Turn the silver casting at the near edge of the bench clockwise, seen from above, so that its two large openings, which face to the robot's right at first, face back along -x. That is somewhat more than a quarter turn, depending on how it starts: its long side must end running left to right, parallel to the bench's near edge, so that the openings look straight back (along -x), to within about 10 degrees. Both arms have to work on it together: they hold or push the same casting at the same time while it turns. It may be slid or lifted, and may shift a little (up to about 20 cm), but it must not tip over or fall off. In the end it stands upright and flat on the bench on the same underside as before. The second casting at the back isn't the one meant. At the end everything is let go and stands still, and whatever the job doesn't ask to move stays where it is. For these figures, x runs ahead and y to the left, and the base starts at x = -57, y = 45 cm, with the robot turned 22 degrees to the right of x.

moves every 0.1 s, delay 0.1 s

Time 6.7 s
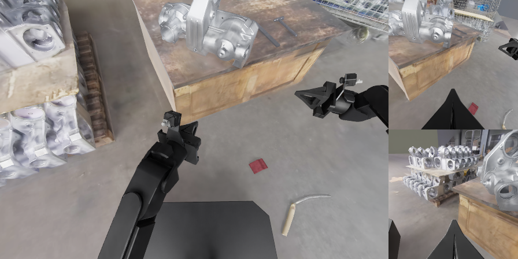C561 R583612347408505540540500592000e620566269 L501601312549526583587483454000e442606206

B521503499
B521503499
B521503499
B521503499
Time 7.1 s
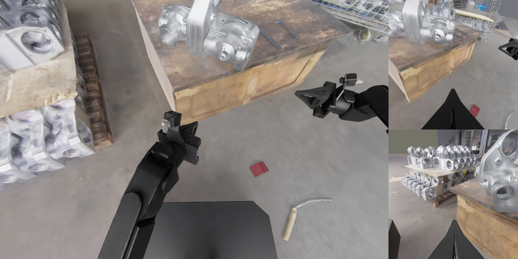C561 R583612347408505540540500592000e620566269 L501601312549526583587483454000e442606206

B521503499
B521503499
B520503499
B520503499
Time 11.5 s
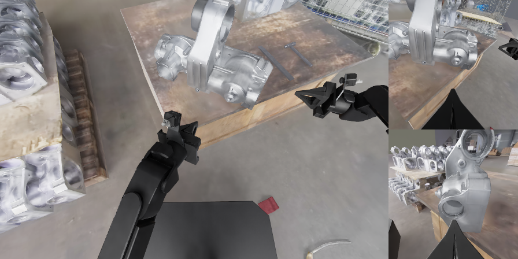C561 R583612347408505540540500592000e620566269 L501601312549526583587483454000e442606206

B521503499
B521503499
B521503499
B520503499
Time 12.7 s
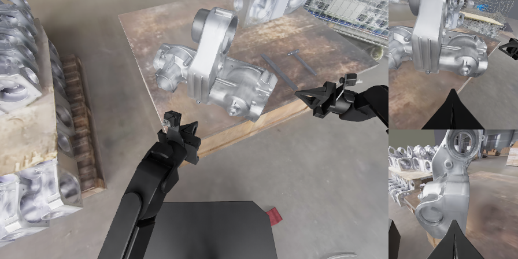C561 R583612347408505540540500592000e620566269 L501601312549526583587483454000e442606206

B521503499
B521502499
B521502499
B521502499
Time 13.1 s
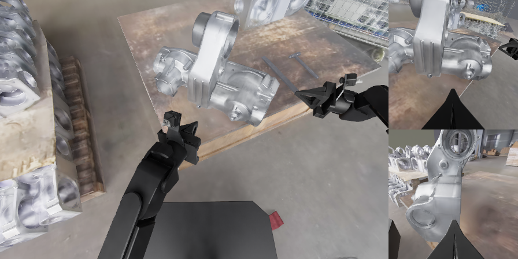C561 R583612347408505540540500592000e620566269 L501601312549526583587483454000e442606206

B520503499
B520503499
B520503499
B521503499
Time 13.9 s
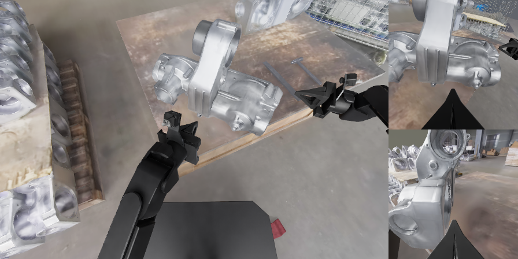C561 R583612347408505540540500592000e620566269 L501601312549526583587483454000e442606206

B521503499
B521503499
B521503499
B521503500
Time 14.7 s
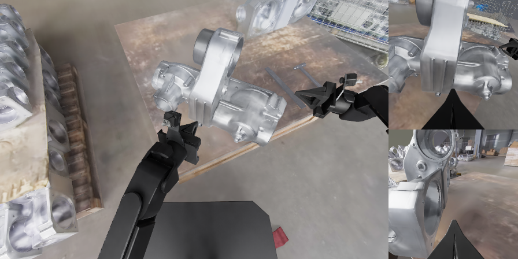C561 R583612347408505540540500592000e620566269 L501601312549526583587483454000e442606206

B521503499
B521503499
B521503499
B516502500
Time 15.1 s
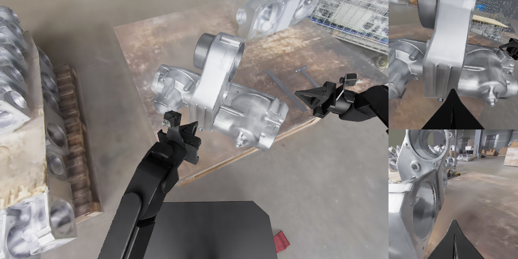C561 R583612347408505540540500592000e620566268 L501601312549526583587483454000e442606205

B511502500
B506501500
hold
hold
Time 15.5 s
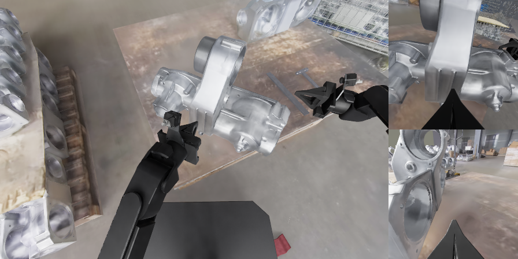C561 R583612347408505540540500592000e620567268 L501601312549526583587483454000e442606206

hold
R493502493500497500500 L502504504
R485505485501495500500 L504508508
R479507477500492500500 L507511512
R478508475500492501500 L508512514
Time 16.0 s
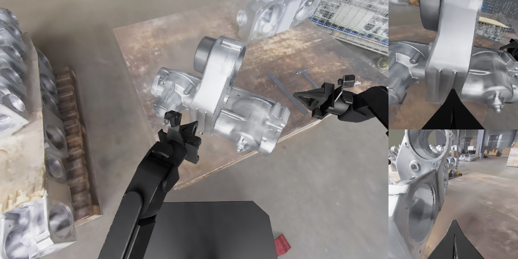C561 R578614341406505534534500594000e620568266 L502603315549526583587483454000e442607208

R482504481501493500500 L508510512
R486502484501494500500 L508506511e501503515
R489502486500494500500 L509504510e501503514
R491503487500495500500 L508502509
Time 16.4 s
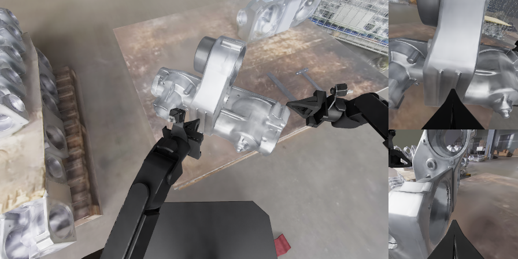C561 R573614336404504527527500596000e621569263 L504604318550526583587484453000e442608211

R492503489500496500500 L505504507
R493503489500496500500 L505504506500500500500
R494503491500497499500 L505503506
R495502492500497499500 L505502506
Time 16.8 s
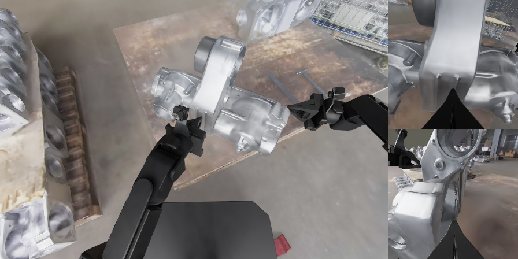C561 R571614333403504523523499597000e621569263 L505606319550526583587484453000e442608214

R496502492500497500500 L505501507e499501510
R496502492500497500500 L505500507e499501511
R497503494 L505500505
R498502496 L501502503
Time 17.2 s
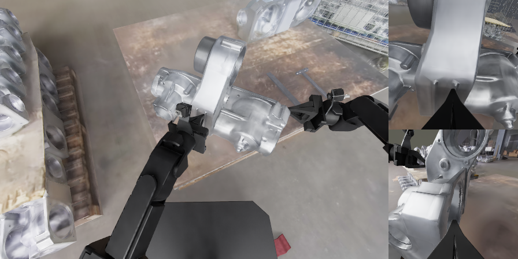C561 R570614331402504520520499598000e621569262 L506605321550525583587484453000e442608216

R498502497 L500504501
R499502497 L501503501
R499502498 L501503501
R500502498 L501503501
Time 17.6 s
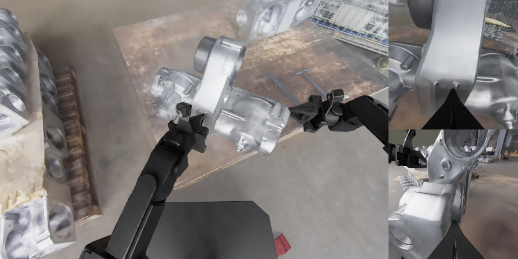C561 R570614331402504520520499598000e621569262 L506605321550525583587484453000e442608216

R499502498 L500502501
hold
hold
hold
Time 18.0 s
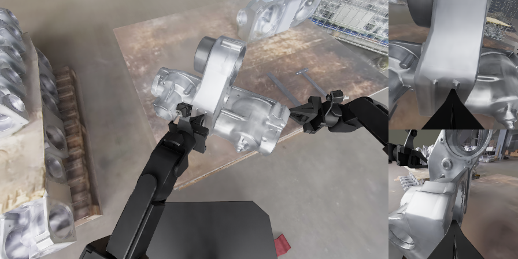C561 R569615330402505519519500598000e621570261 L506606322550526583587484453000e442608217

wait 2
R500500499 L500500501
R499500498 L500500502
R499500496 L500500503500501500500
R499500495500502501500 L500500502
R498498494 L498500503
R497498491500502501500 L497500504500501500500
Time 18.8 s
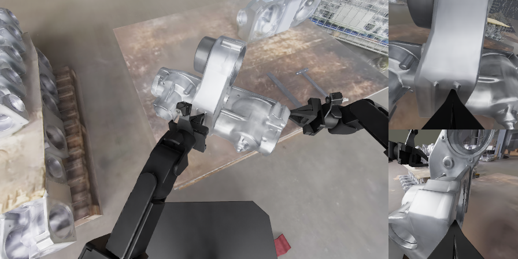C561 R569615329403506522522499597000e622571258 L506605322551525582586483452000e441608218

R495499487 L496500505500502500500e490500508
R493499483499501502500 L495500505
R491500481499501502500 L494500506501502502500
R490500478499501502500 L494500505
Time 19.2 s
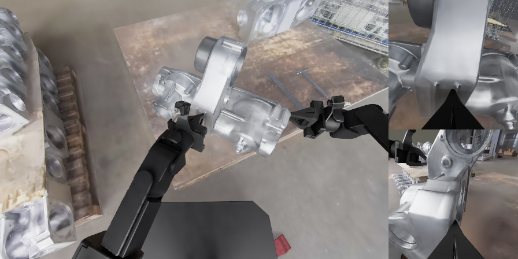C561 R569615326404506527527498596000e623572252 L506605322553525581585483449000e438608219

R487500476498501502500 L491500506501501501500
R485499474499501502500 L491500506500502500500
R483499473499501502500e504504473 L490500507
R481499472499500502500e503503474 L489500508501501501500
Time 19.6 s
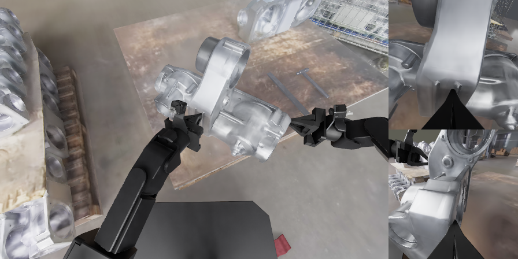C561 R567615320406507535535497594000e625575240 L503606322557526578582483446000e434607221

R478499470499500502500 L489500507501502500500
R476498470499501503500 L488500508501502501500
R474498468498500504500 L487500509501502501500
R472497469498500504500 L488499509500502501500
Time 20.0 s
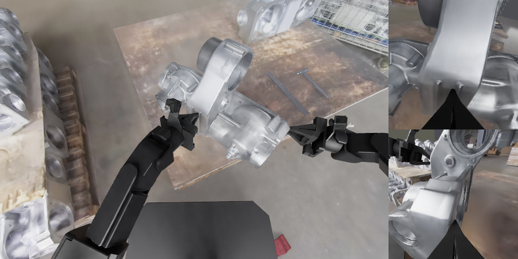C561 R564615312409508541541497591000e626575230 L501606323561525575579483441000e430606223

R471497470499499504500 L488499509499501501500
R469497470499498504500 L489499509498501499500
R467496471499497505500 L489499509497501498500
R465496472499497505500 L489500510496500499500
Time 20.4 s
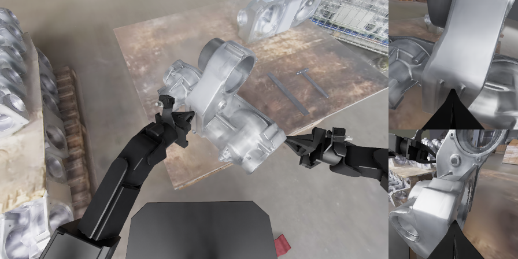C561 R561615306411510544544496590000e625575223 L498606324564527572577479440000e426605225

R463495473499497506500 L489499510495500499500
R461494473500497507500 L490499509495500498500
R460494474500497506500 L491499510496500499500
R460493475499497506500 L492500509495500499500
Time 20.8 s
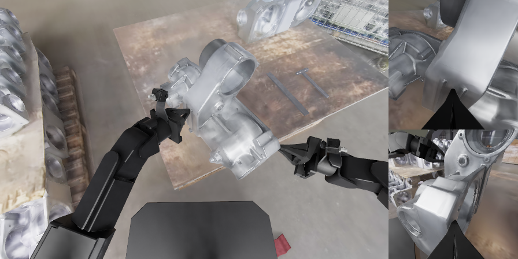C561 R553615299411509545545497589000e624576216 L494605327566531569576471441000e424605228

R460492477500497506500 L493500509495501498500
R460492478500497506500 L493500508495501498500
R460492479500497506500 L493500509495501499500
R459491479500497506500 L494500509495500498500
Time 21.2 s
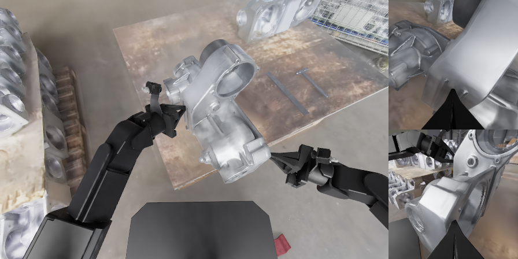C561 R546615294411510545545497589000e621579211 L492605330568535565574464443000e423604231

R458492480500497506500 L495500509494500498500
R458491480500497507500 L497500508494501498500
R458491482500497507500 L497500508495501499500
R459491483500498506500 L498500508495501499500
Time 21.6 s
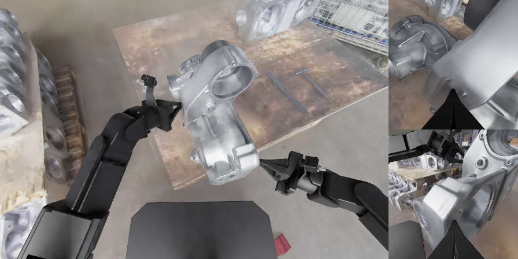C561 R538615290411509545545498589000e619580209 L489605332569539562573459445000e422603234

R459490485500498505500 L499500507494501498500
R500500500500500500500 L500500500500500500500 B500500500
R500500500500500500500 L500500500500500500500
R499503502 L501502497
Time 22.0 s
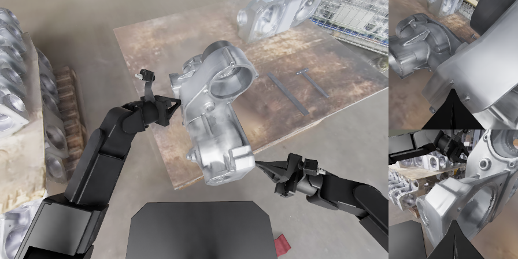C561 R539615289411512545544496589000e619580208 L489605333570540559571456446000e421603237

R499499502
R499500502
R498500501
R492495503500500503500 L502501494501500500500
R487491504500500504500 L504501489502499501500
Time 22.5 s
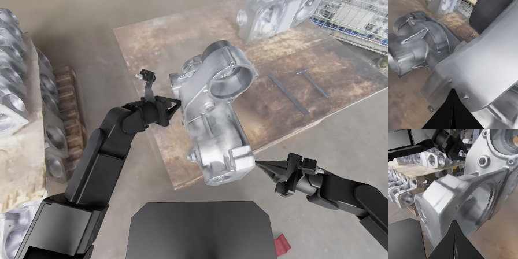C561 R539615289411512545545496589000e619580209 L489606333569541560572456446000e421603236

R487492503500499505500 L504502490503499501500
R487492502500499506500 L505500493
R490496502500500505500 L504499498503501500500
R491498501500500505500 L503498499503500500500
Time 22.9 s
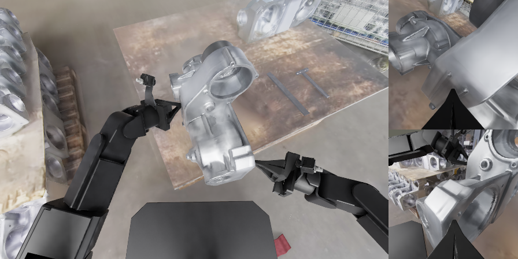C561 R537613289410509544544498590000e618581209 L489606332569539562573459445000e421603234

R490498500500499505500 L503500498502500500500
R489498500500499506500 L503500498503500500500
R488499500499499505500 L502502498
R487499499499499503500 L503502497499501500500
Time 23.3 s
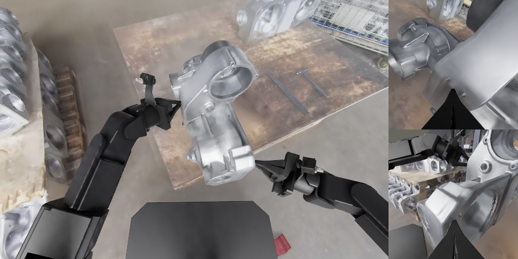C561 R537613289410506543543499590000e618581209 L489605333568537564573461444000e421603234

R486498498500500503500 L503502497
R485498498500500503500 L502502498
R483497497500499504500 L502501499498501499500
R482496496500499504500 L502502499
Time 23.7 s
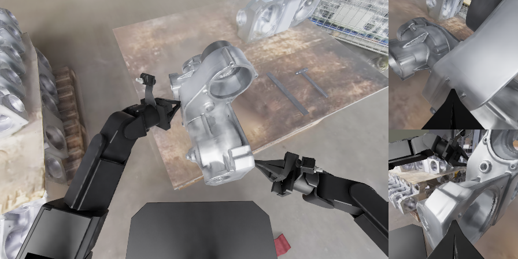C561 R537613290410507544544499590000e618582209 L489605332568538563573460445000e421603234

R480496495500499504500 L501502500498501499500
R478496494500499504500 L501501501
R475496493500499504500 L501501502498501500500
R474495492500499504500 L501501502497501500500
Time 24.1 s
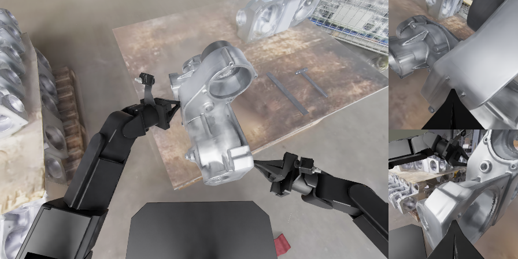C561 R535614289411507544544498590000e617582208 L489605333569539561573458445000e421603235

R473495492499499505500 L501501503497501499500
R472495491499499505500 L501501503497501499500
R471494491500499505500 L501501504497501499500
R470494491500499505500 L501500504497501499500
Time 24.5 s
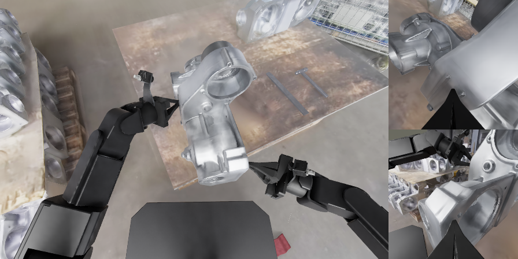C561 R532614288411508545545498589000e615584207 L488605334569540560572455447000e421603236

R468493490500498505500 L500501504496501499500
R467493491500498505500 L499501505496501499500
R467493491500499505500 L500500505496501500500
R466492491500499505500 L500500506496501499500
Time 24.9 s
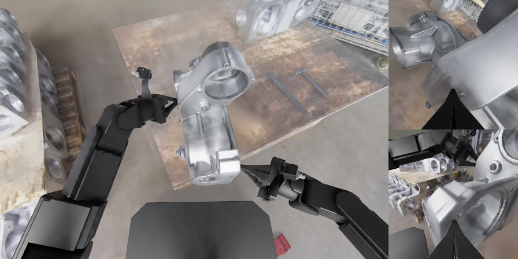C561 R525614286411508545545498589000e611587206 L486606336570544557571451450000e421602239

R465492492499499505500 L500500506496502499500
R465492493500499505500 L500500506495502499500
R465491494500499505500 L501500507495501499500
R465490494500499505500 L501500506496501499500
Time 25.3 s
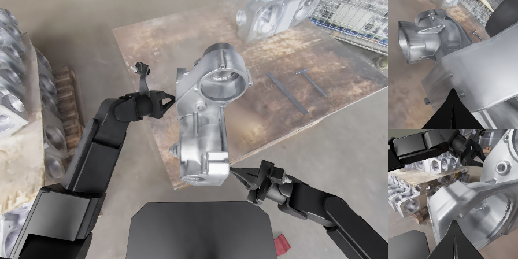C561 R518614285411508545545499589000e606590205 L485606338571546554571448452000e420602242

R466490495500499505500 L502499506495501498500
R466490496500500505500 L502499506495501499500
R465490497501500505500 L503499507496501499500
R465490498501499506500 L504499507496501498500
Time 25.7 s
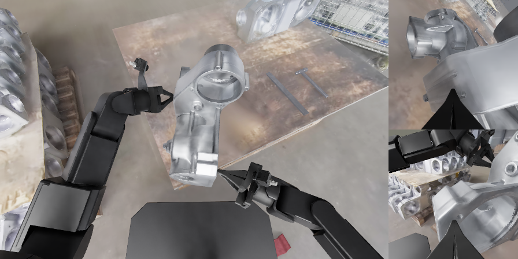C561 R510614283412508546546499589000e600594204 L483606341571550550570444456000e420601246

R466489500500499505500 L504499507495501498500
R467490502500499504500 L505498507495501499500
R467489503501500505500 L506498508496501499500
R468489504501500505500 L507498507496501498500
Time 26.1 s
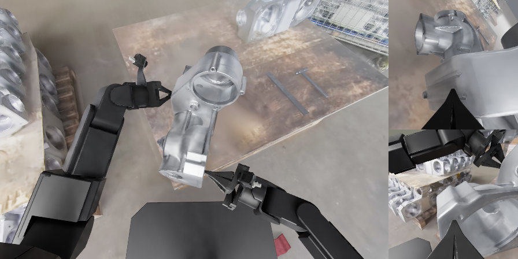C561 R503614283412508546546500589000e595597204 L482606343571553547570441459000e420600250

R468489506501500504500 L508498507495501498500
R469489507501500504500 L508497507495501498500
R469489509501500505500 L509497508496501498500
R470490510502500504500 L510497508496501498500
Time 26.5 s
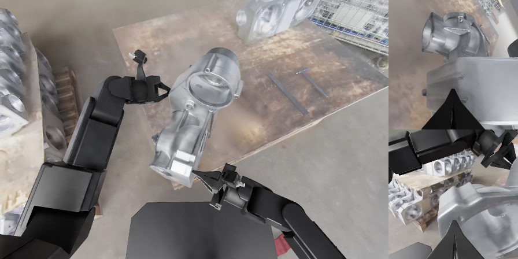C561 R495613283411508546546501589000e588600205 L482606346571556543570439464000e421599254

R471490511502501504500 L510497507496501498500
R472489512501501504500 L511497507496502498500
R473490513501501504500 L511497507495502498500
R473489515502501504500 L512498507495501498500
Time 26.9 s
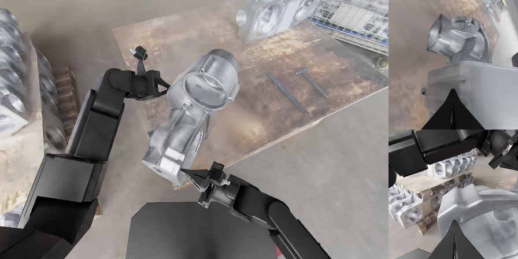C561 R486613285411507546546501589000e581603207 L481606349571559539570436469000e422598259

R473490516501501504500 L512497507496501498500
R474490517501501503500 L513497506496501498500
R475490518502502503500 L513497506496501498500
R476489519502502503500 L514497506496502498500e502494515
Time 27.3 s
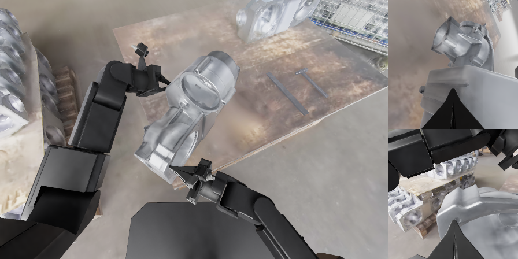C561 R480613287411507546546501589000e575606210 L482607352571561536570433474000e422596263

R476490520501502503500 L514497506496502498500e501493516
R475489521502502503500 L513498505496503501500
R475490520502502503500 L512499504496502500500
R476490521501502503500 L512498504496502500500
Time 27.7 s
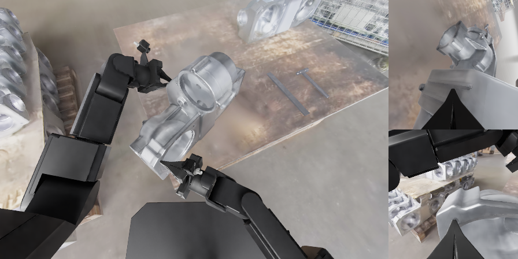C561 R474613291412506547547500588000e570607213 L482607355570563533571433478000e422594268

R476490522501502503500 L513498504495501499500e501492514
R477490523501502503500 L514497505496502499500e500491516
R477490523501501503500 L512498504497503501500
R478490522502501503500e483504526 L510499504496502500500
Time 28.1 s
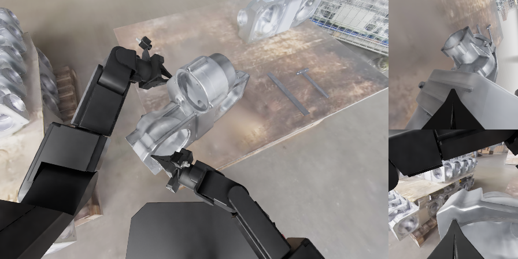C561 R468613295412506547547501588000e565609217 L483606358570566529571432483000e422591272

R479490524502502502500e485503527 L511499505496502500500
R500500500500500500500 L500500500500500500500
R500500500500500500500 L500500500500500500500 B500500500
R504503497 L500502497
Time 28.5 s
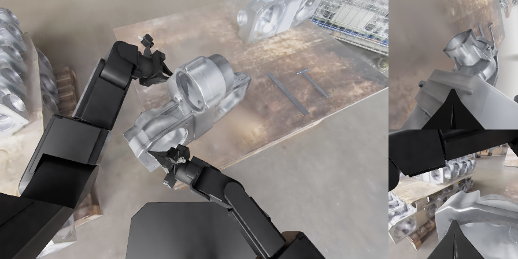C561 R468612295413505548548501588000e564609219 L484606359569567527572432484000e422589275

R502501500 L502501499
R502501501
hold
R502501500
R496498499 L497498492
R489494498 L492495486502501499500
R488493499 L495497487503502499500
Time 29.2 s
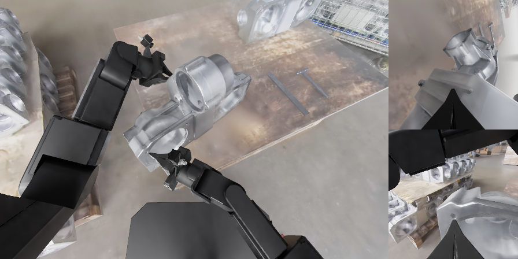C561 R468613295413507549549500587000e564609217 L483605358570566528571432484000e421589274

R487492500 L498501491e487498494
R488492501e496502509 L501503495500501499500e489495499
R489494502501499502500e497502511 L502503495501502501500
R490495502502498502500 L503503496501502500500
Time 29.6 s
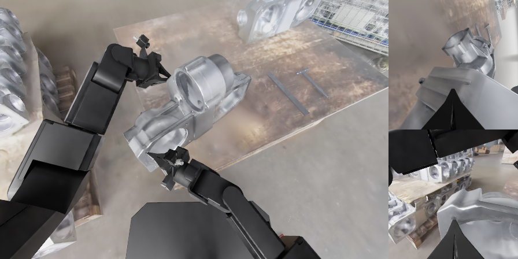C561 R466611295413506549549501587000e564609218 L482605357571564529570431482000e418589272

R494498505 L503503496501502500500
R493500504 L502503497
R492499504 L502503497e493496502
R492498505e498501512 L502503498e493495503
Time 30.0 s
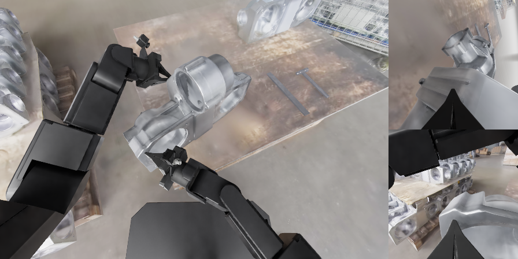C561 R465612296413506549549500587000e564609220 L482604357572563529569431481000e417589272

R491496505e498501513 L502503498499502501500
R490495506 L503503499
R489495507 L504503500498501500500
R488495508 L504502501
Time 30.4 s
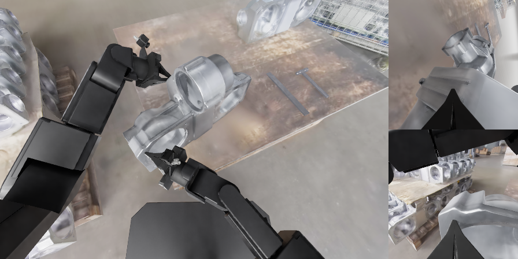C561 R465612296413506549549500587000e564609221 L482604357571565528570431481000e416587273

R487495509 L503502502498500500500
R485495511 L503502503497500500500e496493507
R484495512 L503502503e496492508
R483495513e489502520 L503503504498501501500
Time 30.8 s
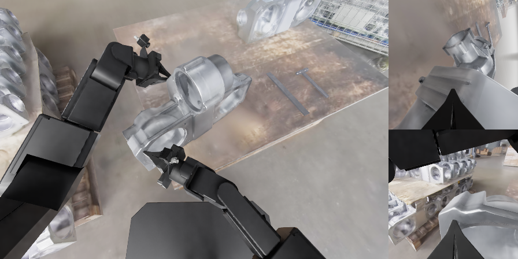C561 R463612297413506548548500587000e564609224 L482605358571566526571431483000e415586275

R483495514e490501521 L502501505
R484495515 L502502505497499500500
R484495515 L503501506497499500500
R483494517 L505501507497499500500
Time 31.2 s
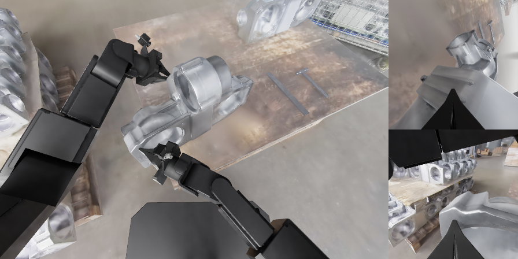C561 R460612299412506548548499588000e562609228 L481605358570568524572432485000e415584277

R482494519 L506500509497499499500
R486494516 L507498507e500492511
R488494515e494499520 L507498507499500499500e499491510
R489494514e496499521 L503499505499500501500
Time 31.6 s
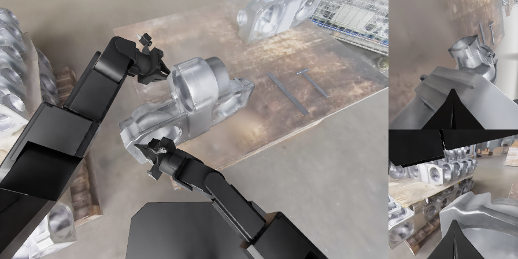C561 R456612303413506548548501588000e559609232 L483605360570568522571431488000e416582280

R489494514 L502499505
R492494512501501500500 L501499505499500500500
R492494513 L502499506
R491494515 L503499507499499500500
